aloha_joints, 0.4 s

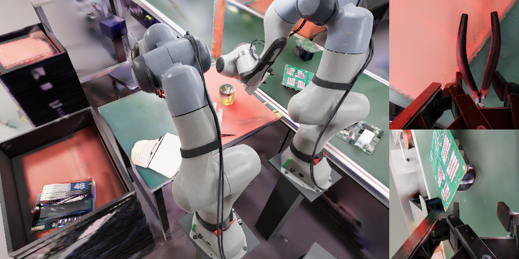R joints -32 18 32 -139 -75 105 72, 408 -432 109, -14 -86 -50, 19 47 -86, 54. L joints -3 42 -15 -92 17 134 -58, 671 45 50, 2 3 -100, -53 85 1, 44. Camera -248 475 940, 53 -37 -76, -56 -83 0
[-0.052, 0.741, -0.270, -1.607, 0.305, 2.334, -1.015, 0.50, -0.566, 0.315, 0.561, -2.427, -1.311, 1.840, 1.249, 0.62]

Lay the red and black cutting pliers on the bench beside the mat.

[0.076, 0.633, -0.292, -1.773, 0.257, 2.377, -0.888, 0.03, -0.545, 0.367, 0.515, -2.473, -1.388, 1.769, 1.351, 0.49]
